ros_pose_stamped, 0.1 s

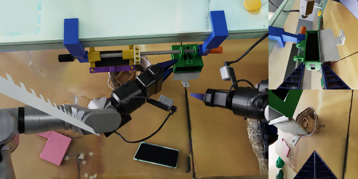R 409 -210 218, 36 62 -70, 14 -77 -62, 0. L 489 -131 302, 56 -82 -12, -26 -3 -97, 38. Camera 253 2 924, 24 0 -97, 0 -100 0
right_pose: {position: {x: 0.4092, y: -0.2098, z: 0.2178}, orientation: {x: -0.921, y: -0.004, z: -0.196, w: 0.337}}
right_gripper: {position: 0.0000}
left_pose: {position: {x: 0.4893, y: -0.1310, z: 0.3020}, orientation: {x: -0.303, y: 0.685, z: -0.651, w: 0.120}}
left_gripper: {position: 0.0380}

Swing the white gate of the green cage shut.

right_pose: {position: {x: 0.4337, y: -0.2208, z: 0.2051}, orientation: {x: -0.890, y: 0.031, z: -0.227, w: 0.395}}
left_pose: {position: {x: 0.4894, y: -0.1310, z: 0.3020}, orientation: {x: -0.302, y: 0.685, z: -0.652, w: 0.120}}
left_gripper: {position: 0.0313}
